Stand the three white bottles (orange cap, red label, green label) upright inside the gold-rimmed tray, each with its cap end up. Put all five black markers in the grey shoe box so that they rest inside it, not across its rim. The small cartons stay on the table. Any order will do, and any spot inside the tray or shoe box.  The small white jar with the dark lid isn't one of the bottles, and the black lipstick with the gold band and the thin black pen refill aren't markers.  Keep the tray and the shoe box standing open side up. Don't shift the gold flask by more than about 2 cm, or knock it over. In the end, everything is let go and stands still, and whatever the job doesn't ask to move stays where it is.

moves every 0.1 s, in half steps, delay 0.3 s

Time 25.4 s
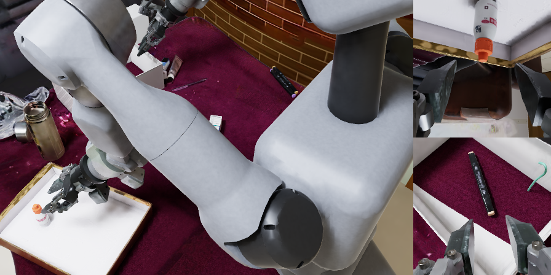C548 R452691511438578495500506600032e583606490 L404701383428569501499500400053e461567349

R635508483494536506500
R634508483495538504506e643558447
R634510483494538500500e632572435
R632508484495536497506
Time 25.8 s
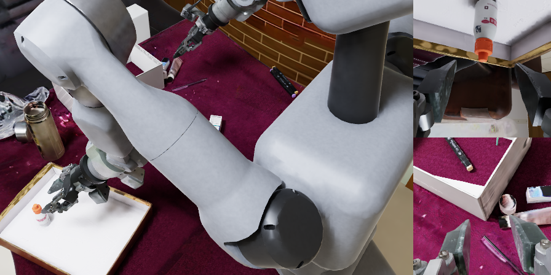C548 R483693510435575512529510595040e618613484 L404701383428569501499500400053e461567349

R632508490497538497500
R629510489496538495506
R629508489496538493500
R630510491494536489505
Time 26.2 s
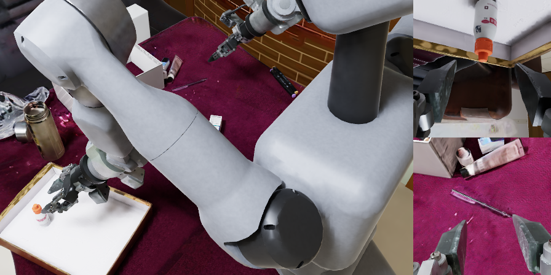C548 R508696509442577525552511585046e640625473 L404701383428569501499500400053e461567349

R632516492494536487500e559502424
R633520496495536485500
R631522495495536485500
R614520496493532485500
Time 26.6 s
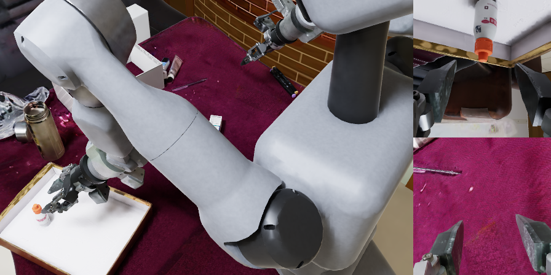C548 R534698508456582536573510567051e655636457 L404701383428569501499500400053e461567349

R602520496494528487500e527464460
R573512499497520491500e519450475
R556512496497514491500
R527506499498506494500
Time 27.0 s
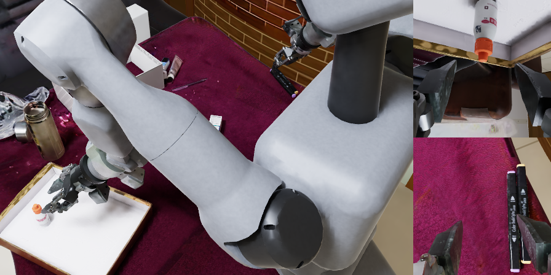C548 R558702507474587541588504547052e663636444 L404701383428569501499500400053e461567349

R509504501
hold
hold
hold
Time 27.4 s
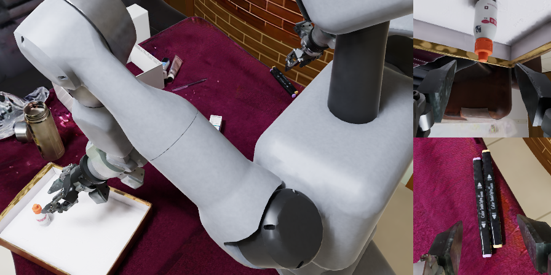C548 R567704507481589542592501540052e665631441 L404701383428569501499500400053e461567349

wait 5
R497508505
R495516510
R492538520
R489554529e479466545
R489566529e473462553
R492570528
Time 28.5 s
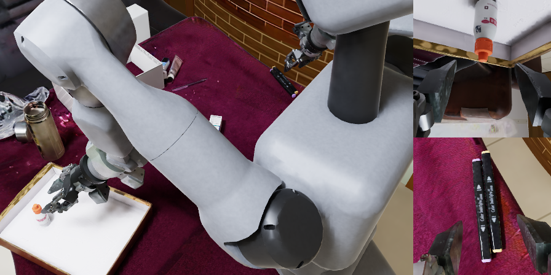C548 R566706509481589542592501540052e664630443 L404701383428569501499500400053e461567349

R496560518
R499548511
R501528504
R502518499
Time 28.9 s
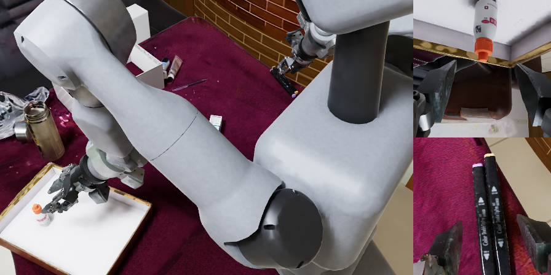C548 R563719516481589542592501540052e660625452 L404701383428569501499500400053e461567349

R502508499500500500460
R502504499500500500460
R500500500500502500460
R502500499500502500472
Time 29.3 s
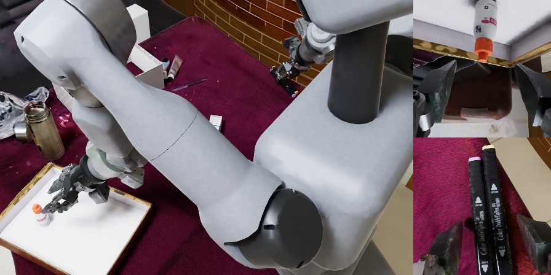C548 R563723516481589542592501540048e658625455 L404701383428569501499500400053e461567349

R502500499500500500472
R500500500500500500472
hold
hold
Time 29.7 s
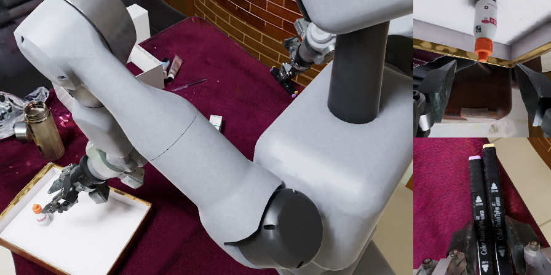C548 R563723516481589542592501540029e658625455 L404701383428569501499500400053e461567349

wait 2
R502488499
R501476497
R498444501
R494420502
R492424507
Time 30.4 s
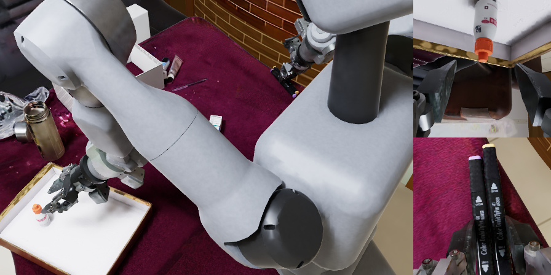C548 R564722516482589541592500540029e658625454 L404701383428569501499500400053e461567349

R491440505
R496468501e503488497
R496486501e500486500
hold
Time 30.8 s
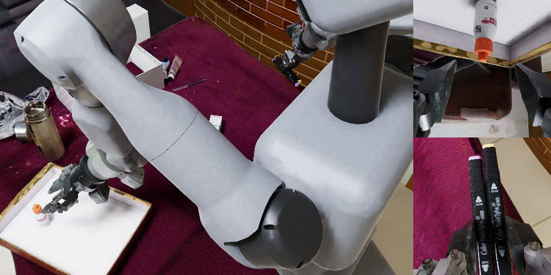C548 R564711516482589541592500540029e660626451 L404701383428569501499500400053e461567349

R497498497
R496496499
R495498497
R497498497
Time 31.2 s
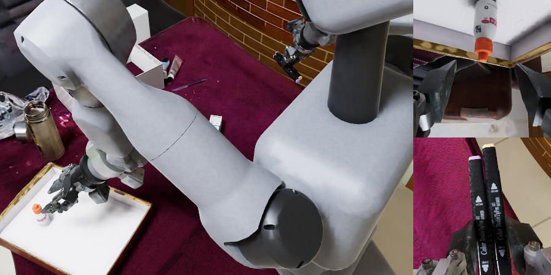C548 R564708516482589542592500539029e661625451 L404701383428569501499500400053e461567349

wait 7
R483498499501496502490
R468494498503492501490
R429484494504480505490
R398476489507472508490
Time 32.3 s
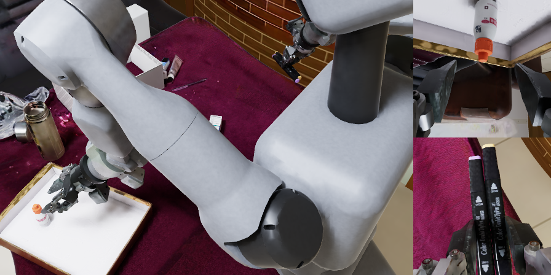C548 R563708516481589542592501540029e660625451 L404701383428569501499500400053e461567349

R375466491508468510490
R367462487508466510490
R364458490510466511490
R367460491509466510490
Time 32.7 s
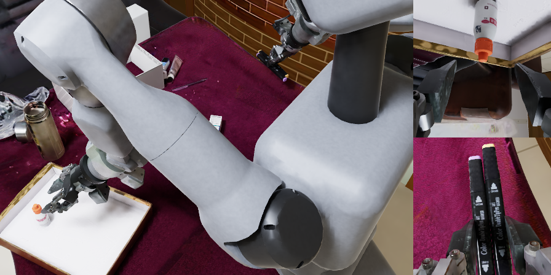C548 R548705514472587541585503553029e656625457 L404701383428569501499500400053e461567349

R367460491507466508490
R365460494507468508490
R365460494508468506490
R364464490508466504490
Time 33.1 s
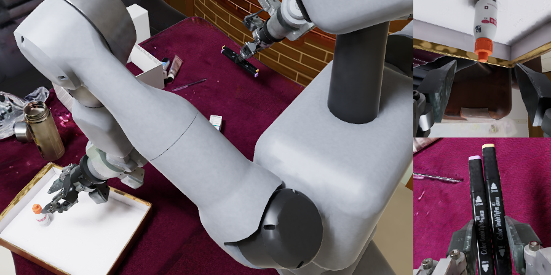C548 R518697510454582535566505575029e642624471 L404701383428569501499500400053e461567349

R363464493507464502490
R363468494508464499490
R362470495508466497490
R363474494508466493490
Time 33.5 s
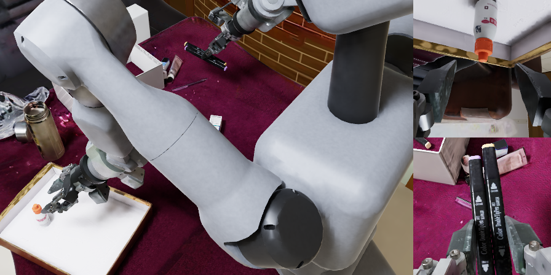C548 R495691507445579527548504587029e627621482 L404701383428569501499500400053e461567349

R365478500510468491490
R364484503511468490490
R366498502511470488490
R366508502510472484490e324440471
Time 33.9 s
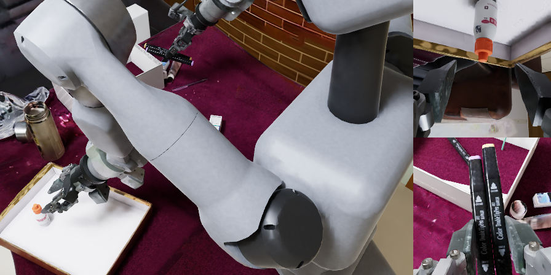C548 R464686503442580513521499598029e598610489 L404701383428569501499500400053e461567349

R370522503511474484490e319454454
R372530506516474484490
R388550505515478482490
R399568502513480481490
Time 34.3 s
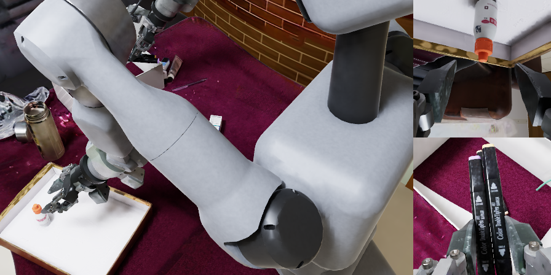C548 R438688500448585505498493600029e565601485 L404701383428569501499500400053e461567349

R422578500511484484490e363544423
R439580505511488488490e385556426
R465578514511492490490
R477576514508494493490
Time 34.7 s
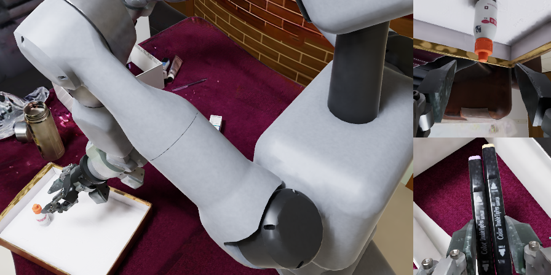C548 R419701498458591503481487597029e537604474 L404701383428569501499500400053e461567349

R489564506
R496552506
R498530507
R497514505
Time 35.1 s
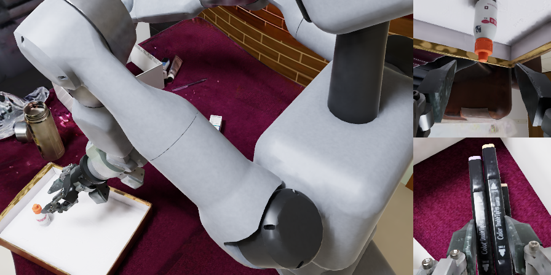C548 R414714499463593505475484595029e524613465 L404701383428569501499500400053e461567349

R495502504
R495496504
R496496506
R495496504
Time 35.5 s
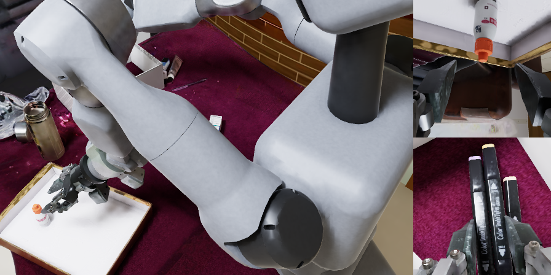C548 R414720499463593506475484595029e522618464 L404701383428569501499500400053e461567349

R497496503
R497498503
R497498503
R497496503
R496496501
R496496501
R497496503
R497496503
R497496503
R497496503
R497496503500500500514
R498496501500500500513
R499498503502500499511
hold
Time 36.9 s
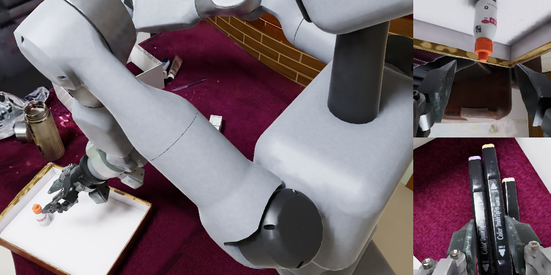C548 R414720499463593506475484595029e522618464 L404701383428569501499500400053e461567349

hold
hold
hold
R501484502
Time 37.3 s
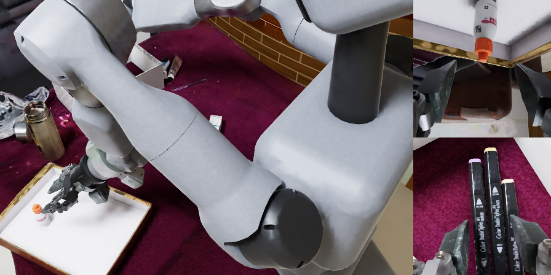C548 R414720499463593506475484595040e521618464 L404701383428569501499500400053e461567349

R502468499
R510430499
R518400498
R523382499
R525382494
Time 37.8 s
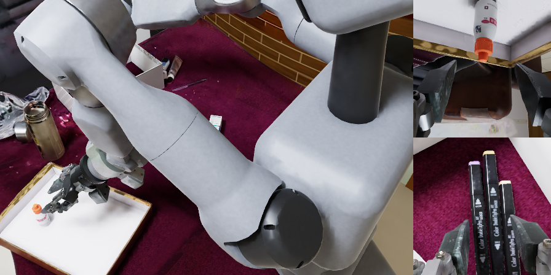C548 R415714499464593506475484595040e524612465 L404701383428569501499500400053e461567349

R523416492
R515442493
R508478493
R503492495e502484493
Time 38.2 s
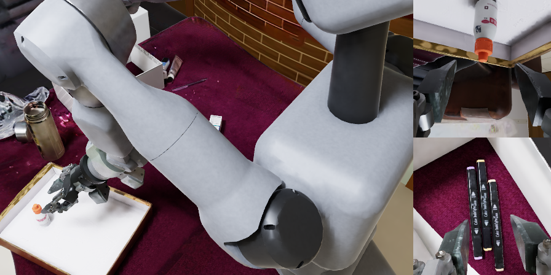C548 R419695499463593507475483595040e529600467 L404701383428569501499500400053e461567349

R503502497e498488494
hold
hold
R500500494
